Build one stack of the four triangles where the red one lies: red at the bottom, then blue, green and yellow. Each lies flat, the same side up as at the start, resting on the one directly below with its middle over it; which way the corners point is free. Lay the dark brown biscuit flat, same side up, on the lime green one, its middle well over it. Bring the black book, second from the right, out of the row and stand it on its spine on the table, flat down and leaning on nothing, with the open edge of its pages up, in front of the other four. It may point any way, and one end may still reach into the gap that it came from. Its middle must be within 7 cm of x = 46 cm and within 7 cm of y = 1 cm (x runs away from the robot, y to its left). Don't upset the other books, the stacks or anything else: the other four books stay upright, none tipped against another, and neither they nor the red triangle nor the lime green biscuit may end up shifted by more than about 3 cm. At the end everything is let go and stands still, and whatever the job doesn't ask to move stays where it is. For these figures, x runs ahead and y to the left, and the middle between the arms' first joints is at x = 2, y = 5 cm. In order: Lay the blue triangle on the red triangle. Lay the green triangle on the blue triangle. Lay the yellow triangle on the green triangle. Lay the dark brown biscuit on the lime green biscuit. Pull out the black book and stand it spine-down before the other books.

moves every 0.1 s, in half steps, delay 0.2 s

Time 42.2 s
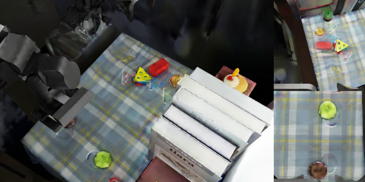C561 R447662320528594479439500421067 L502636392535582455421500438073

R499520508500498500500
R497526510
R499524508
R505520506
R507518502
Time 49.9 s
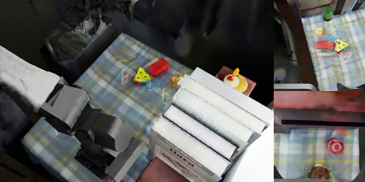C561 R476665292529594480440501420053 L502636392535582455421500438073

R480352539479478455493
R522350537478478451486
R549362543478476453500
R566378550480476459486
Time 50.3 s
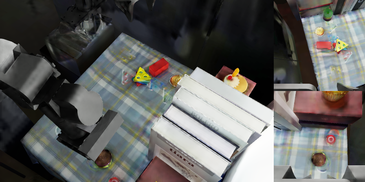C561 R471646295545586475446504416034 L502636392535582455421500438073

R574380551482478461500
R579366547482480458485
R579352542479480455495
R586350531478482453490
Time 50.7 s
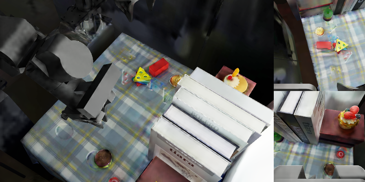C561 R483628303565572475459505409016 L502636392535582455421500438073

R593358523479482455500
R592394500483486463493
R594438484487490474500
R590480474492492486500
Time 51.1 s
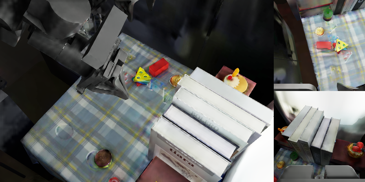C561 R498605307583550476469505405000 L502636392535582455421500438073

R559502484495494497500
R554504478496494495500
R555494469495496494500
R567486459495496491500
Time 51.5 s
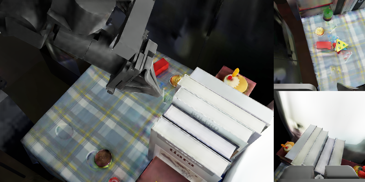C561 R510605304586546477473503404000 L502636392535582455421500438073

R553492468497496493500
R541508475
R532516482
R534512485
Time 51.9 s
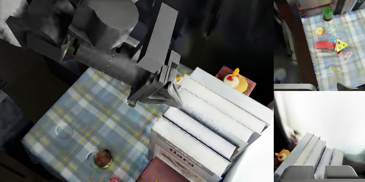C561 R519604298588542477474502403000 L502636392535582455421500438073

R527514486
R521516488
R513516490
R509518493
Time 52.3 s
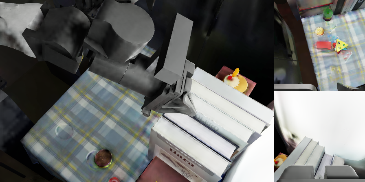C561 R525604295589539478475502403000 L502636392535582455421500438073

R508520494502498506500
R506522495502498506500
R508524494502500506500
R503522498502500506500
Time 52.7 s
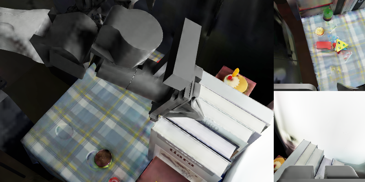C561 R528604293590538478475502403000 L502636392535582455421500438073

R500518500502500506500
R496516501502500506500
R496514501502500506500
R497514502502500506500
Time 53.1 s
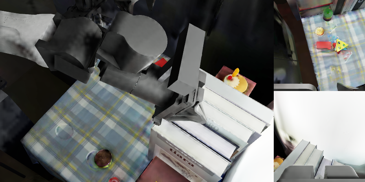C561 R529606292590538478475502403000 L502636392535582455421500438073

R496514501502500506500
R494514502501500507500
R494516502501500507500
R494516502502500506500
R495516504503500507500
R495516504503500507500
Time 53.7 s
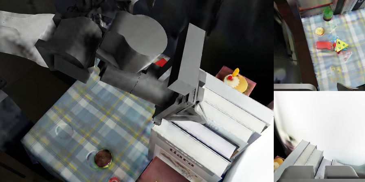C561 R529606292590538478476502403000 L502636392535582455421500438073

R494516502502500506500
R494518502502500506500
R494518502503500507500
R495518504503500507500
R495518504503500507500
R495518504502500506500
R494518502502500506500
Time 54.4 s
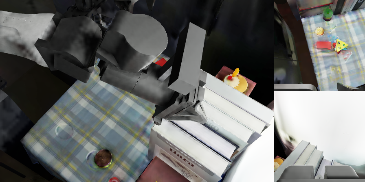C561 R529605292590538478476502403000 L502636392535582455421500438073

R494518502502500506500
R495518504502500506500
R494518502502500506500
R494518502502500506500
R495518504502500506500
R495518504502500506500
R495518504502500506500
R494518502502500506500
R494524505502500506500
R495528507502500506500
R495532507502500506500
R495520507
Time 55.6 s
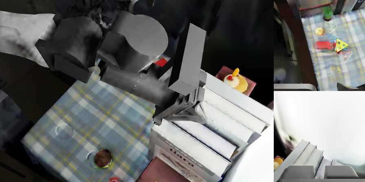C561 R529607292589539478476502403000 L502636392535582455421500438073

R497508505
R498500504
R498492504
R498482504498500491500
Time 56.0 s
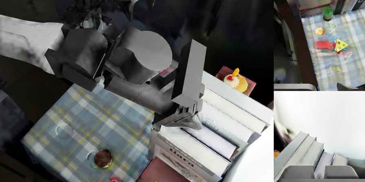C561 R529614292587544479475502403000 L502636392535582455421500438073

R495486504498500494500
R492492506
R489496506
R488502507
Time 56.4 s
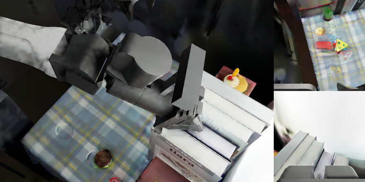C561 R530616292588542479476502403000 L502636392535582455421500438073

R488508507
R488510507
R488516504
R487522506
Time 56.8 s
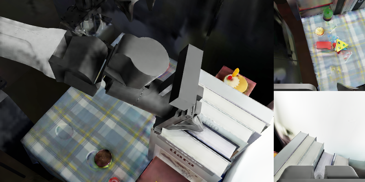C561 R530616292589540478476502403000 L502636392535582455421500438073

R487526506
R500500500500500500500
hold
hold
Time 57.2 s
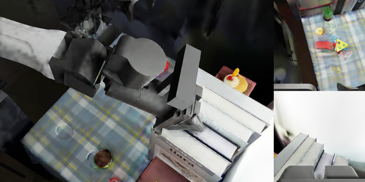C561 R530615292590538478476502403000 L502636392535582455421500438073

hold
hold
hold
R498506501
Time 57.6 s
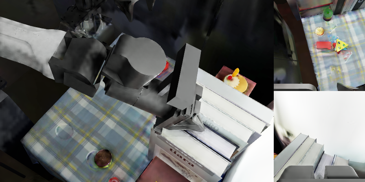C561 R530615292590537478476502403000 L502636392535582455421500438073

R498508501
R498508501
R501506502
hold
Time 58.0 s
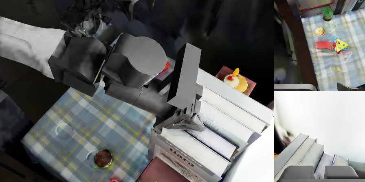C561 R530615292590538478476502403000 L502636392535582455421500438073

hold
hold
hold
hold
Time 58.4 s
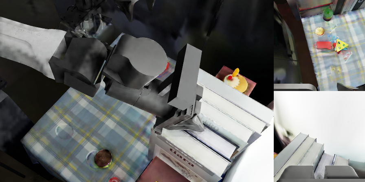C561 R530615292590538478476502403000 L502636392535582455421500438073

hold
R492522506
R485546510
R480542511
R474540513
R465536517503502510500
R456532525504502512500
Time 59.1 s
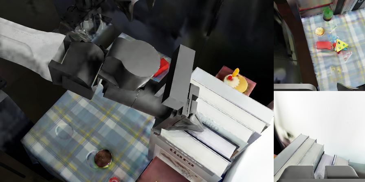C561 R530615292592533478476501403000 L502636392535582455421500438073

R442528536506502513500
R434526545505500516500
R430528553505500516500
R428530555505502516500
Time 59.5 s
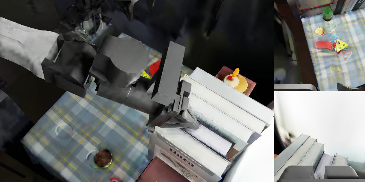C561 R527614293593530478476501403000 L502636392535582455421500438073

R429532552506502513500
R429536549506504513500
R429540549506504513500
R429542549506504513500
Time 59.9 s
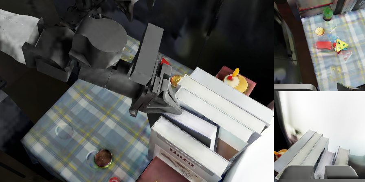C561 R519612300593531478477500403000 L502636392535582455421500438073

R429544549507504512500
R431546548507504512500
R429548546507504512500
R431550545507504512500
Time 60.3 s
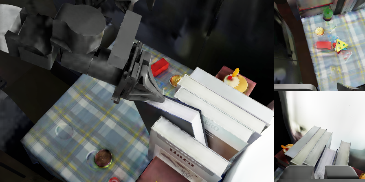C561 R511612307593531478477500403000 L502636392535582455421500438073

R430552543507504512500
R431554542506504513500
R430554541504504512500
R429552539504506512500
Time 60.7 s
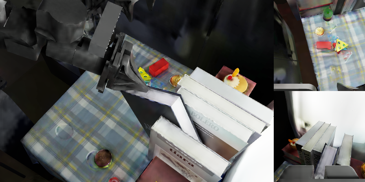C561 R503614314593531479478501402000 L502636392535582455421500438073

R428550537505506509500
R429546536503508507500
R429546533502508506500
R431542532502508503500
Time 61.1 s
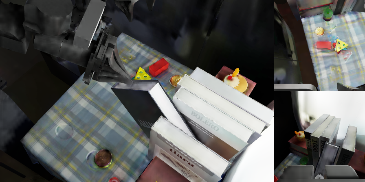C561 R495619321592534481479501402000 L502636392535582455421500438073

R433540528501508502500
R433536525500510497500
R441526522499510493500
R448514518501510489500
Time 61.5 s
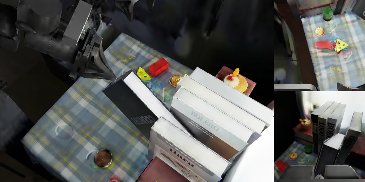C561 R485628329590540482480500402000 L502636392535582455421500438073

R458504515502510486500
R464498513502510483500
R469500512502510483500
R470504511502510483500
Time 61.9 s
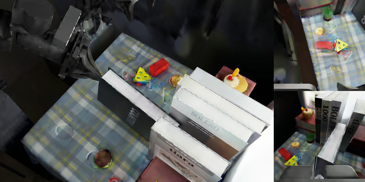C561 R476635333588543481480499402000 L502636392535582455421500438073

R473504508502510483500
R475502507502510483500
R475498507502508483500
R472496510503508485500
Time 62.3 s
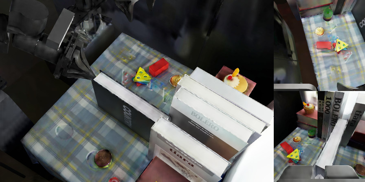C561 R471640337588543481479498402000 L502636392535582455421500438073

R458484511503508485500
R446472512503508488500
R425444493503508488540
R411428472502508493540
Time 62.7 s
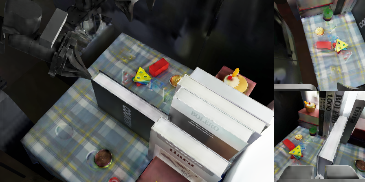C561 R467641340590540480479499402000 L502636392535582455421500438073

R405422445502508499540
R409426432501506507540
R439456452500504510528
R461488483499496511517
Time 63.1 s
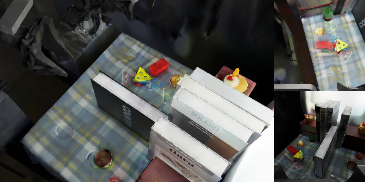C561 R457626336592532478476503403052 L502636392535582455421500438073

R476520509500492513500
R483528511500492513500
R489516506499496506500
R493508503
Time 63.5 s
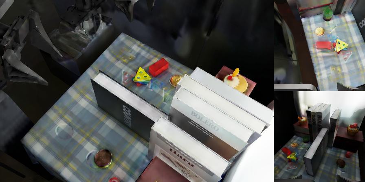C561 R451621330591535476474502404074 L502636392535582455421500438073

R493504503
R494504502
R494504502
R494504502
R494504502
R494504502
R494504502
R494504502
R494506502
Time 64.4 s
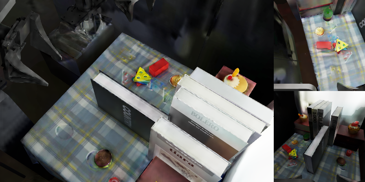C561 R451621331590536477475501403074 L502636392535582455421500438073

R497510502
R497510502
R497510502
R496510501
R496510501
R496510501
R496510501
R496510501
R498508501
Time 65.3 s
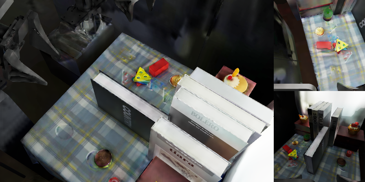C561 R451621331591535477475501403074 L502636392535582455421500438073

R498504501
hold
hold
hold
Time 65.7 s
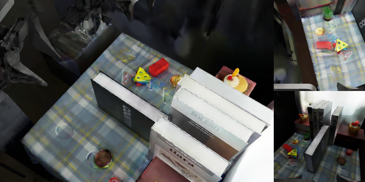C561 R450622331591536477475501403074 L502636392535582455421500438073

hold
hold
hold
hold
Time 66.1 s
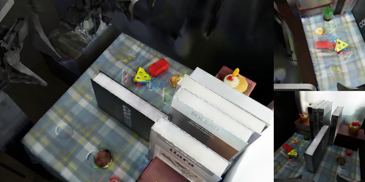C561 R450622331591536477475501403074 L502636392535582455421500438073

hold
hold
hold
hold
